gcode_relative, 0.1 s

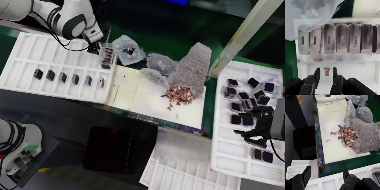R 550 -315 204, -11 63 -77, 98 18 0, 66. L 551 426 33, -1 0 -100, -90 -44 1, 30. Camera 245 -95 853, 27 20 -94, 58 -81 0

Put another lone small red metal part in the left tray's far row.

T1 G91 G1 X0.0 Y0.0 Z0.0 A0.0 B0.0 C0.0 S66.5
T2 G91 G1 X-0.4 Y0.0 Z9.3 A0.0 B0.0 C0.0 S30.0
